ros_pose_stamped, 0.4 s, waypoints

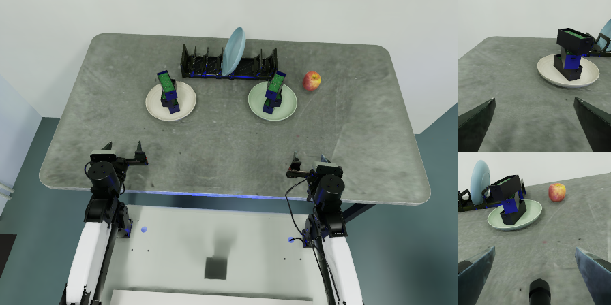R 236 -279 120, 96 9 -27, 4 -98 -19, 88. L 237 312 127, 97 6 -25, 7 -100 2, 88. Camera -187 -29 920, 47 1 -89, 5 -100 2
right_pose: {position: {x: 0.2364, y: -0.2789, z: 0.1196}, orientation: {x: -0.796, y: 0.039, z: -0.597, w: 0.087}}
right_gripper: {position: 0.0878}
left_pose: {position: {x: 0.2368, y: 0.3116, z: 0.1268}, orientation: {x: -0.791, y: -0.033, z: -0.611, w: 0.013}}
left_gripper: {position: 0.0878}

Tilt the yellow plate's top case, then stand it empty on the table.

left_pose: {position: {x: 0.2651, y: 0.2810, z: 0.1381}, orientation: {x: -0.808, y: -0.058, z: -0.587, w: 0.009}}
left_gripper: {position: 0.0640}
